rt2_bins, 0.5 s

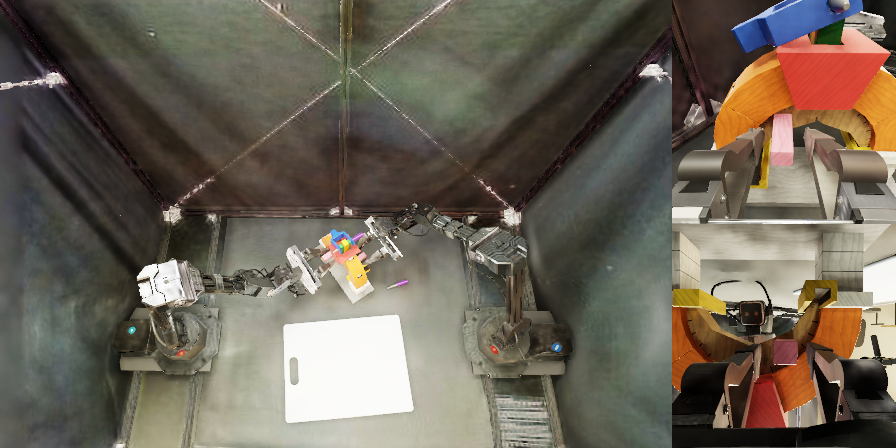R 229 -54 117, -53 77 -35, -82 -57 -1, 37. L 235 40 109, 54 -77 -34, -82 -58 0, 34. Camera -210 14 1247, 44 1 -90, 1 -100 0

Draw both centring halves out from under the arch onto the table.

0 129 127 128 128 128 128 85 127 129 129 128 128 128 96
